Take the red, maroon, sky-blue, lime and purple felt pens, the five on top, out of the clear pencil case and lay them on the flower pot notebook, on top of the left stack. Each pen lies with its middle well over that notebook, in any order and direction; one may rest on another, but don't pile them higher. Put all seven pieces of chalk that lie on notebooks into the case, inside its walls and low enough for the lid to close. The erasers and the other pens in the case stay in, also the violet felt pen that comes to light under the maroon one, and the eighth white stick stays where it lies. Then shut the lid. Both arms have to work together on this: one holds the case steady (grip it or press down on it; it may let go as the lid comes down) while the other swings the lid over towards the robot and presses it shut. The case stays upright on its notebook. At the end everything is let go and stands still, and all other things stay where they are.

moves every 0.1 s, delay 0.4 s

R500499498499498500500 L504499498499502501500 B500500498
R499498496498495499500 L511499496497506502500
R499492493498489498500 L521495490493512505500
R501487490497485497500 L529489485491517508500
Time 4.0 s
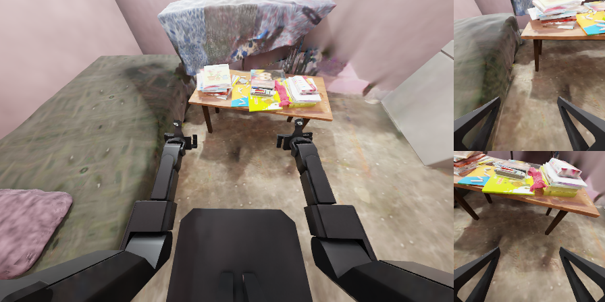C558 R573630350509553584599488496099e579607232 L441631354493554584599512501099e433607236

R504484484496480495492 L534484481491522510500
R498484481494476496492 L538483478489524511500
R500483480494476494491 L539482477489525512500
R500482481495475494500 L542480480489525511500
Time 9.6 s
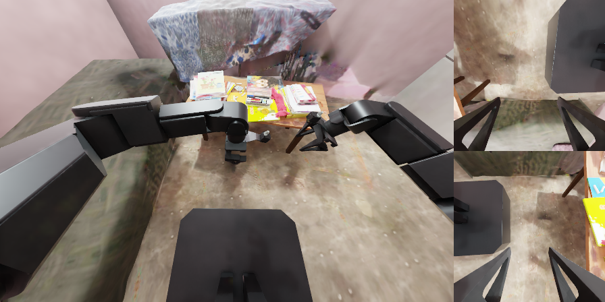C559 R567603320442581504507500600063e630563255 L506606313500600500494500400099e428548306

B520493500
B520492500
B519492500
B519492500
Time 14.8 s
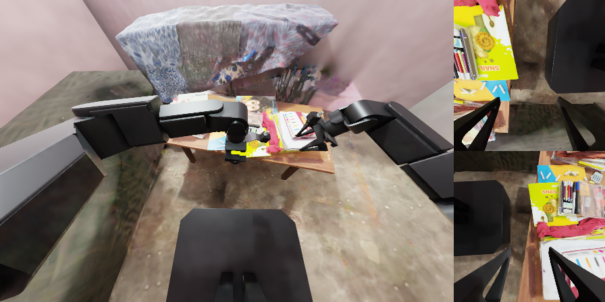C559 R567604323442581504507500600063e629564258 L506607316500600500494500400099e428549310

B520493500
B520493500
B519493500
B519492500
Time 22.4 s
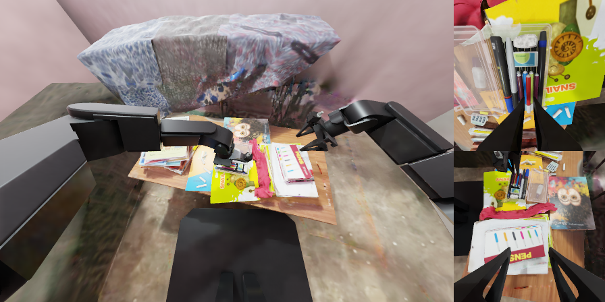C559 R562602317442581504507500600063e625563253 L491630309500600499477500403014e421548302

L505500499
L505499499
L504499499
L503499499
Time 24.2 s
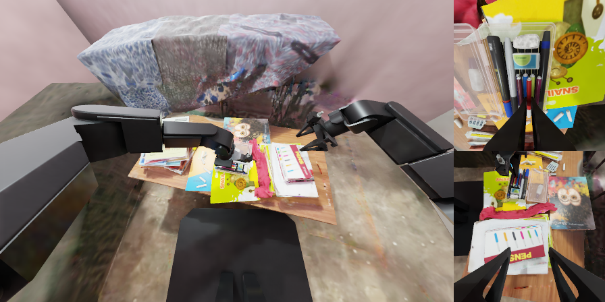C559 R562602317442581504507500600063e625563253 L491632309500600500478500402007e421549302

L500496505
L501493507
L501491508
L501488507
L500484509
L498473511
L495466512
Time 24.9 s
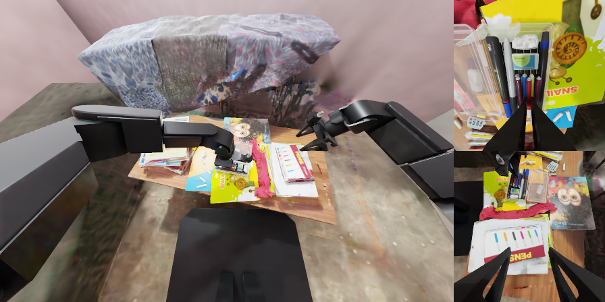C559 R562602317442581504507500600063e625563253 L491632309500600499478499402007e422549302

L482461520502500498500
L466461528
L449463539503496500500
L447463542503496500500
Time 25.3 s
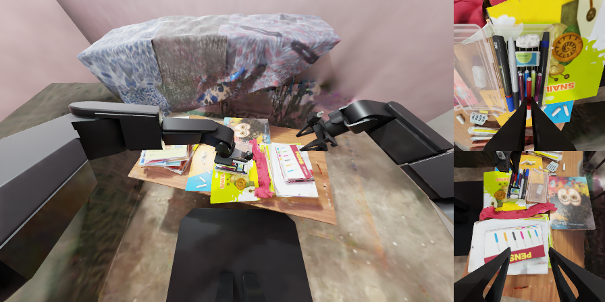C559 R562602317442581504507500600063e625563253 L492625310499600498478498402007e420544303

L444472544502496500500
L440480549503495501500
L435489550503494502500
L434493551504495502500
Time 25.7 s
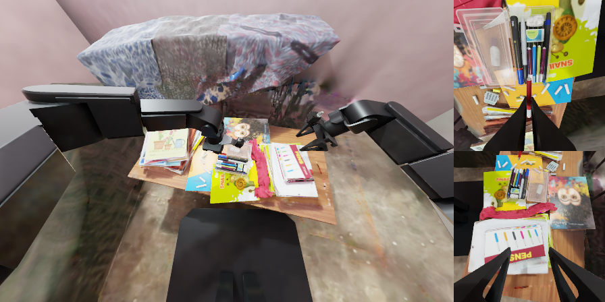C559 R562602317442581504507500600063e625563253 L479613318501600497475498403007e411534302

L434495551503494501500
L433494550502493501500
L435492548503493502500
L439491546503493501500
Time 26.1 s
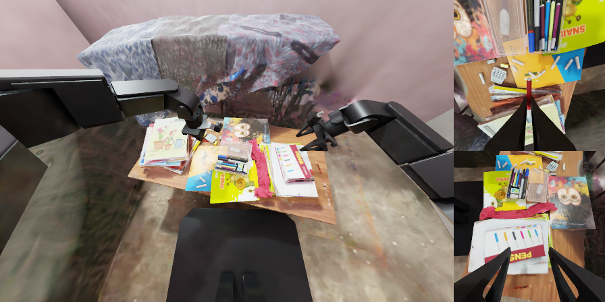C559 R562602317442581504507500600063e625563253 L459610333501600497474498404007e404527299

L453497537502494500500
L462503530502494501500
L485511518
L494516509
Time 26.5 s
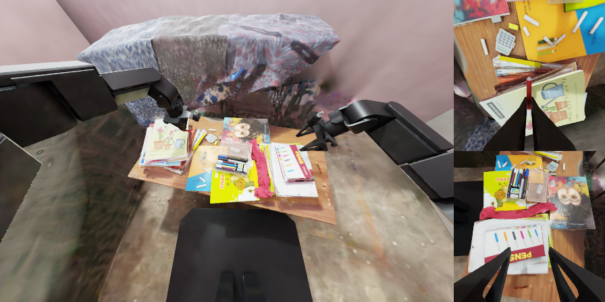C559 R562602317442581504507500600063e625563253 L437611348501600498475498403007e403526299

L495515504
L493516498
L493508499
L495502501
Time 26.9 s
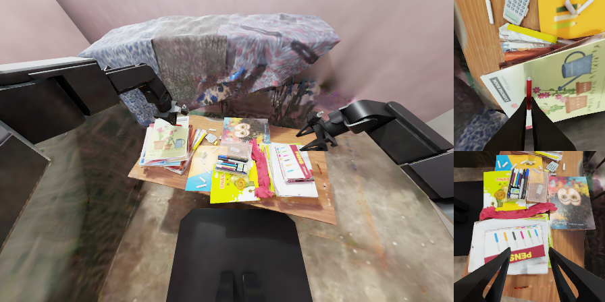C559 R562602317442581504507500600063e625563253 L429614357502600501479501402007e405527300

L495498503500500501514
L495497505500500501514
L495489505501499501510
L496483505
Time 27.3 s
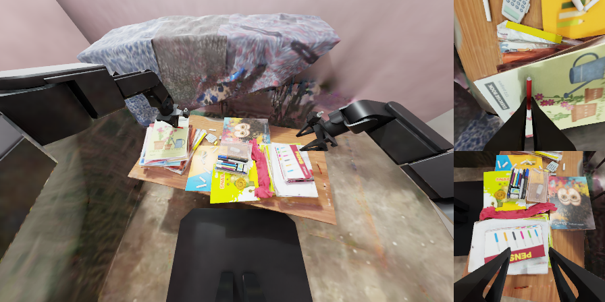C559 R562602317442581504507500600063e625563253 L429618356502600500479500402007e407529301

L508482497
L518482492e488491494
L536487477e483497489
L540491465
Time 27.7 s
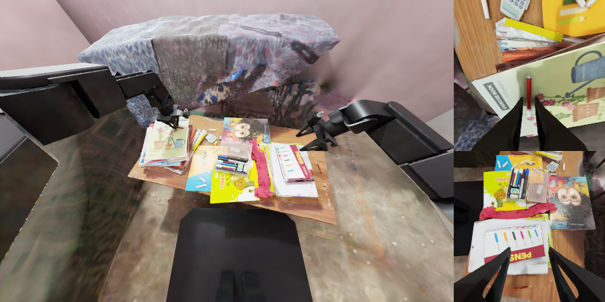C559 R562602317442581504507500600063e625563253 L428619356500600499479499402020e408529301

L550495456500503499492
L556501450499504499492
L557505448499504499495
L556506448500504499500
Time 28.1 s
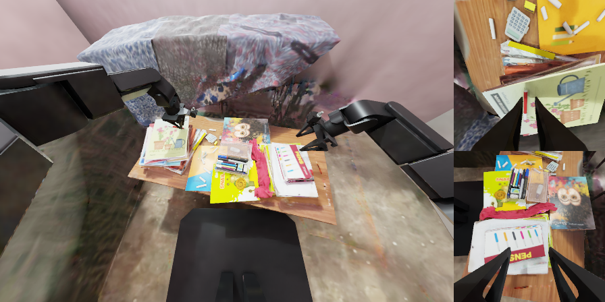C559 R562602317442581504507500600063e625563253 L439614351500600501483501402020e405528300

L557509449501504498500
L559510449502504498500e514531501
L555511454502505498500e518531503
L549510461502504496500
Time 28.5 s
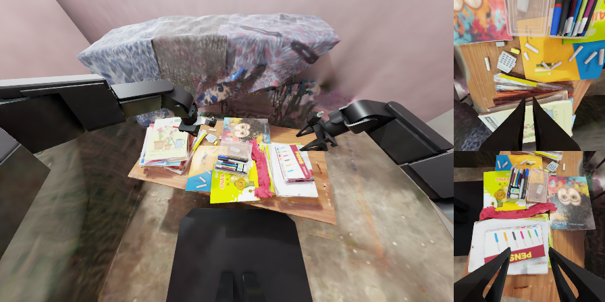C559 R562602317442581504507500600063e625563253 L461614334499600504485503401012e404533298

L527510481502502498500
L513516489500503499500
L502516497
L499514500
